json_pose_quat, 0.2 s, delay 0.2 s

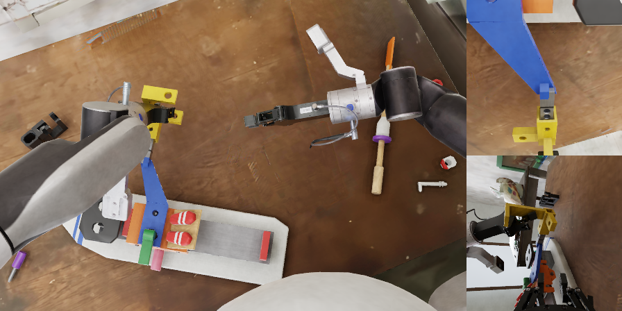R 415 -165 146, 35 89 -28, 9 -33 -94, 21. L 519 -8 147, 41 -29 -87, 58 82 0, 12. Camera 154 5 979, 25 -12 -96, -44 -90 0
{"right": {"position": [0.415, -0.165, 0.146], "rotation": [0.576, -0.796, 0.067, -0.173], "gripper": 0.021}, "left": {"position": [0.519, -0.008, 0.147], "rotation": [0.246, 0.292, 0.921, -0.078], "gripper": 0.012}}

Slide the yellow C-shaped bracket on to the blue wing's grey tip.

{"right": {"rotation": [0.576, -0.796, 0.068, -0.173]}, "left": {"position": [0.509, -0.001, 0.148], "rotation": [0.245, 0.292, 0.921, -0.079], "gripper": 0.000}}
